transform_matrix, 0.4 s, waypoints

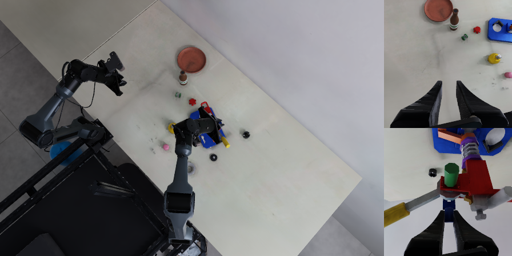R 414 -88 207, 66 -22 -72, 30 95 -1, 13. L 237 310 264, 46 -10 -88, -21 -98 0, 23. Camera 105 -255 1337, 18 20 -96, 73 -68 0
right matrix: -0.692 0.301 0.656 0.414 0.208 0.954 -0.218 -0.088 -0.691 -0.014 -0.723 0.207; gripper: 0.013
left matrix: 0.862 -0.212 0.460 0.237 -0.187 -0.977 -0.100 0.310 0.470 0.000 -0.883 0.264; gripper: 0.023

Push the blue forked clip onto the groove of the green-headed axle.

right matrix: -0.697 0.303 0.649 0.412 0.215 0.953 -0.214 -0.088 -0.684 -0.009 -0.730 0.203; gripper: 0.000
left matrix: 0.863 -0.213 0.458 0.237 -0.187 -0.977 -0.100 0.310 0.469 0.001 -0.883 0.264
